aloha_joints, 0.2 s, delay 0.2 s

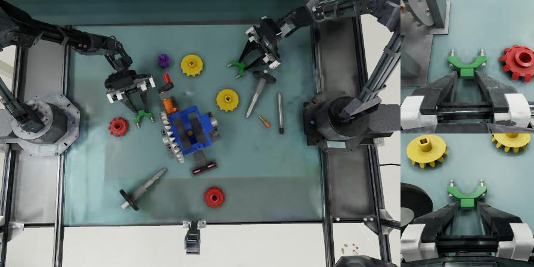R joints -66 26 34 66 64 -146, 217 -186 14, -43 69 -58, 85 52 -1, 32. L joints 41 23 39 -55 66 152, 53 174 13, -75 -30 -59, -36 93 -2, 27. Camera -161 -10 797, 16 -2 -99, -2 -100 2
[0.718, 0.403, 0.684, -0.964, 1.156, 2.649, 0.45, -1.153, 0.457, 0.589, 1.144, 1.113, -2.552, 0.53]

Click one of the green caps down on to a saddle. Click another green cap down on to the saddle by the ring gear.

[0.714, 0.404, 0.685, -0.964, 1.157, 2.649, 0.15, -1.153, 0.457, 0.590, 1.145, 1.110, -2.557, 0.14]
